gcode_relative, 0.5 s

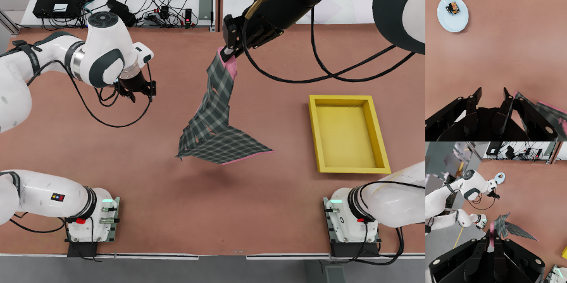R 214 -3 681, 3 52 -86, 42 -78 -46, 11. L 361 295 275, -2 2 -100, 4 -100 -2, 59. Camera -101 26 1038, 36 1 -93, 0 -100 -1

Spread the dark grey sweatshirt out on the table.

T1 G91 G1 X2.7 Y-38.3 Z-23.7 A-0.2 B-0.2 C-0.1 S0.0
T2 G91 G1 X-23.7 Y-32.2 Z-37.7 A0.0 B-0.1 C-0.1 S59.1
